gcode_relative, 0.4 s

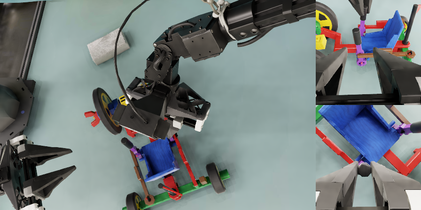R -74 -38 121, -40 23 -89, 32 94 10, 13. L -155 141 168, 44 -86 -25, -89 -45 1, 29. Camera -244 -205 707, 34 29 -89, 10 -96 -27

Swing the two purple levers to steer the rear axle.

T1 G91 G1 X-14.6 Y-7.0 Z-3.3 A4.8 B-10.1 C-0.6 S0.0
T2 G91 G1 X0.0 Y0.0 Z0.0 A0.0 B0.0 C0.0 S30.1
